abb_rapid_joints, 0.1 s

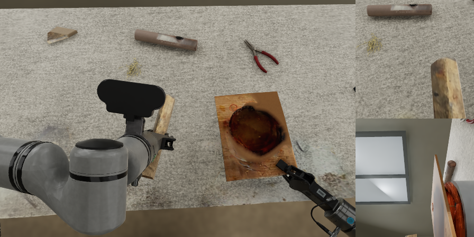R joints -16 94 -77 -78 -43 -81 165, 310 -237 115, 63 78 0, 0 0 -100, 3. L joints -94 -71 114 103 96 104 -265, 349 47 177, 41 -8 -91, -19 -98 0, 30. Camera 173 -8 758, 35 2 -94, 5 -100 0
T_ROB_R: MoveAbsJ [-16.5,94.1,-77.3,-77.6,-42.5,-81.1,165.4], vmax, fine, tool0;
T_ROB_R: g_MoveTo 3.5;
T_ROB_L: MoveAbsJ [-93.6,-71.4,114.2,103.5,95.6,104.5,-265.0], vmax, fine, tool0;
T_ROB_L: g_MoveTo 30.1;

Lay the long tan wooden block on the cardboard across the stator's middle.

T_ROB_R: g_MoveTo 35.9;
T_ROB_L: MoveAbsJ [-94.2,-72.1,114.5,102.3,96.1,104.1,-263.8], vmax, fine, tool0;
T_ROB_L: g_MoveTo 0.0;
